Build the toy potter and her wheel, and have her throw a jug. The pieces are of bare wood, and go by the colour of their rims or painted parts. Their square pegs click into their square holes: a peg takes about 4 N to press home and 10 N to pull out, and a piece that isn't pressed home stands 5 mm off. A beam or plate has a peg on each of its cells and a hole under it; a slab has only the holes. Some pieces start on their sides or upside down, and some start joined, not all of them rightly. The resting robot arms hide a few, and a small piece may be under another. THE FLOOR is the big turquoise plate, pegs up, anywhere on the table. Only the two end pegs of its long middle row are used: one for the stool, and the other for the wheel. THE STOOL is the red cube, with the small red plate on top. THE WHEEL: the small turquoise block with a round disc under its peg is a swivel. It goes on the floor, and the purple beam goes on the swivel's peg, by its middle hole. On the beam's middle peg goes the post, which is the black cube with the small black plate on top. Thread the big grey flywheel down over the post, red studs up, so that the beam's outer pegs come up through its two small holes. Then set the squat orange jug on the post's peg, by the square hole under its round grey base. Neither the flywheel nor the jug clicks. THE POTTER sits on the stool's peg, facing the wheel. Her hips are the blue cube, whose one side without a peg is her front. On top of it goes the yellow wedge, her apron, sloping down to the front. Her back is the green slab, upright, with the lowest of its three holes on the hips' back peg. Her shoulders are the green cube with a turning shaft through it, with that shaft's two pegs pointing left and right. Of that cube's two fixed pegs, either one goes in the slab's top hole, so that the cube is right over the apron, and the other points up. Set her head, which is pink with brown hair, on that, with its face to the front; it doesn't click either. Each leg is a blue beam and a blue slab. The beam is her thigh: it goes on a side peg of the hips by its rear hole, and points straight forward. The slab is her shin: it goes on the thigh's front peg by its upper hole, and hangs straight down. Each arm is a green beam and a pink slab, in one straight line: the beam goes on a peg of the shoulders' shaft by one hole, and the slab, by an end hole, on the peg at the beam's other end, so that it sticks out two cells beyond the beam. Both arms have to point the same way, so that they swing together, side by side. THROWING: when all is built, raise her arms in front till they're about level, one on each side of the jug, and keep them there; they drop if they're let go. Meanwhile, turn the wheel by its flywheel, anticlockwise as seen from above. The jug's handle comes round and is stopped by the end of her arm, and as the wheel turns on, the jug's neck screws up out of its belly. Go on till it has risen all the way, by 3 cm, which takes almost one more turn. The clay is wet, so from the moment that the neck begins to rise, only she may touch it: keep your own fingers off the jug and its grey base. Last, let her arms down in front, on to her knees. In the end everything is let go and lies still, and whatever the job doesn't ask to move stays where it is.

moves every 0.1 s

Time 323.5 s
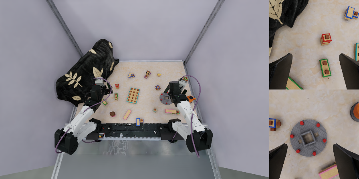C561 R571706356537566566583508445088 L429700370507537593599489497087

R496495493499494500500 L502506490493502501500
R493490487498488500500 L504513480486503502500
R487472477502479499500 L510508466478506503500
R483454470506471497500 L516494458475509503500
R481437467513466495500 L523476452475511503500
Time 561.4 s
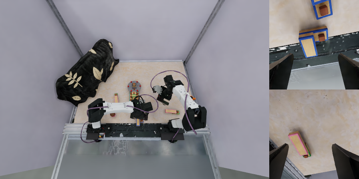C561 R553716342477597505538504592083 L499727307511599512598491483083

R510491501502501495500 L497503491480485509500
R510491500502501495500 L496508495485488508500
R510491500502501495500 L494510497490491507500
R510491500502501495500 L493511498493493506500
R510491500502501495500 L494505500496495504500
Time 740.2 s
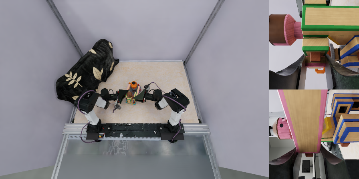C561 R488708345403502523503600504031 L475708359600501504499600501031

R500500503
R500500503
R500500503
R500500503
R500500503
R500500503
R500500503
R500501503
R500501502
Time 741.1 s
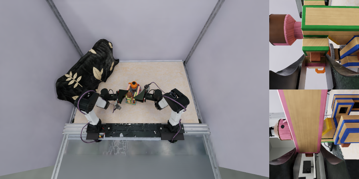C561 R488708345403501523502600503031 L475708358600501503499600501031

R500502502
R500502501
R500502501
R500503501
R500503501
R500503501
R500503501
R500503501
R500503501
R500503501
R500503501
R500503501
hold
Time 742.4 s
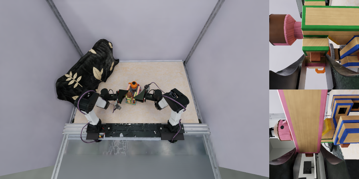C561 R488708345403501524502600502031 L475708358600501503499600501031

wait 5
R500500500
hold
R500500499499500500490
R499501500
R498501500 L499500500
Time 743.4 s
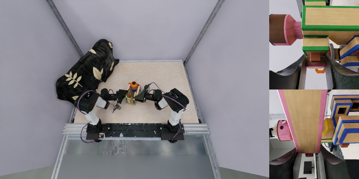C561 R488708346403501524502600502031 L475708358600501503499600501031

R496501500499501499490
R495500501500502499490
R494500500 L499500501
R494500501500502499490 L498500501
R495500501
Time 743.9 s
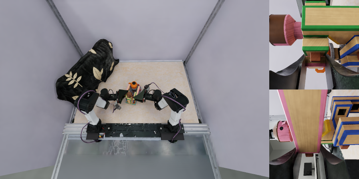C561 R487708346403501526502600502031 L475708359600501503499600501031

R495500501
R494500501500502499490 L501500498
R493499502 L502500496
R491498503500502500490 L505500491500503499490
R490497505500503500490 L507500488500505499490
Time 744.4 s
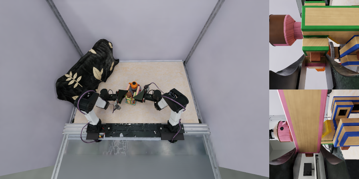C561 R486708345403501526502600502031 L475708358600501504499600502031

R490496506501503501490 L508500487500505500490
R490495508501504501490 L510500485499506500490
R489494509501504501490 L512500483499507500490
R488493510501505501490 L514501481499508500490
R487493511502505502490 L515501479499509500490
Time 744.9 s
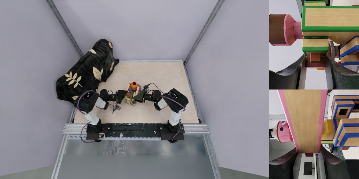C561 R486708345403501525502600502031 L474708358600500504500600502031

R487492512502506502490 L516501478498510500490
R486491514502506502490 L517501476498511500490
R487491514502506502490 L517501477498511500490
R488492515502506502490 L517501477498511500490
R488491515502507502490 L517501477498511500490
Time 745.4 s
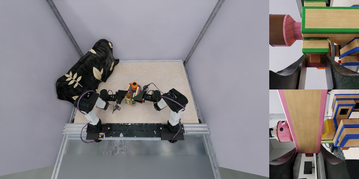C561 R485708344403501524501600502031 L474708357600500504500600502031

R488491516502507502490 L517501477498510500490
R488491516502507501490 L517501477498510500490
R489491516502507501490 L517501478498510500490
R489491517502507501490 L516501478498511500490
R489491517502507501490 L516501478498511500490
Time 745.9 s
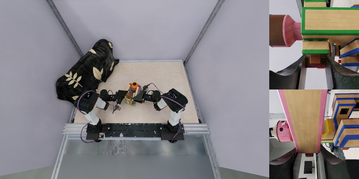C561 R485708344403501524501600502031 L474708357600500504500600502031

R490492516502507501490 L515501480498510500490
R491493514502506501490 L513501482498509500490
R494495510501504501490 L509500486499506500490
R496496507501503501490 L506500490499505500490
R496496507 L506500490499504500490
R498496506500505501490 L504500493500503500490
R500497505500507501490 L502500495500502500490
R502497504499509501490 L501500497
R503498502499511501490 L500500497500501500490
R504499500498512500490 L500500498
R504499499498508500490 L500500498
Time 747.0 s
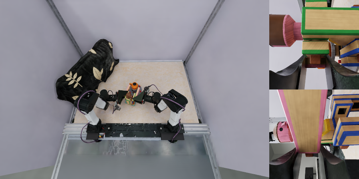C561 R485709343405501532501600500031 L474707357600500504500600502031

R502499497499504500490 L500500498
R501495499
R500495498
R500495497
R500495497
R500495497
R500495496
R500495496
R500495496
R500495496
R500494497
R500494497
R500494497
R500494497
R500494497
R500494497
R500494497
R500494497
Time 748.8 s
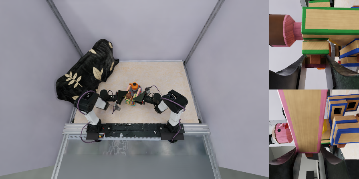C561 R486709343406502534501600498031 L475707356600500503500600502031

R500494498
R500496499
R500498500
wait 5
R499498499
R499497498
R499497497501499500490
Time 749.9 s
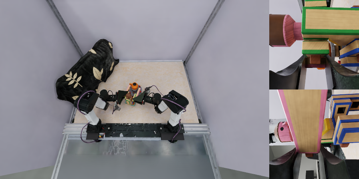C561 R486708343406501534500600500031 L475707356600500503500600502031

R499497497501498500490
R500500498
R500502498
R500503499
R500503499
R500503499
R500503499
R500503499
R500503499
R500503499
R500503499
R500502499
R500503499
R500503499
R500502500
R500502500
R500503500
R500502500
R500502500
R500502500
R500502500
R500502500
R500502500
R500502500
R500502500
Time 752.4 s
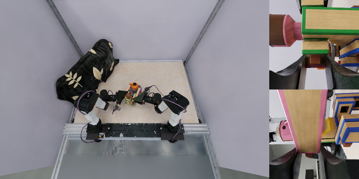C561 R486707342406500533500600500031 L475707356600500503500600502031

hold
hold
hold
hold
R500501501
hold
hold
R500502501499500500490
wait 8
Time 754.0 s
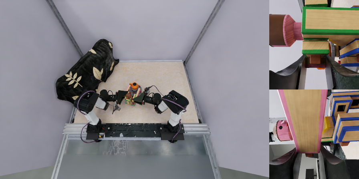C561 R486708342405501532501600499031 L475707356600500503500600502031

hold
R500498500
R500498500
R500498500
R500498500
R500498500
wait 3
R500498501
R500498501501501500490
R500498501
R499497501
R499497502501502501490
R498497503502503501490
R497497503501503501490
R496498503501504500490
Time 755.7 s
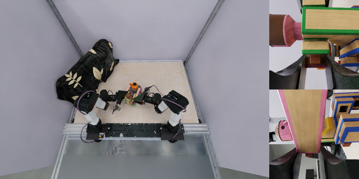C561 R485707342406500533500600500031 L475707356600500503500600502031

R495499503500504500490 L499500500
R494500504500505500490
R495500504500505500490
R496500504500504500490
R496499505501504500490 L501500498
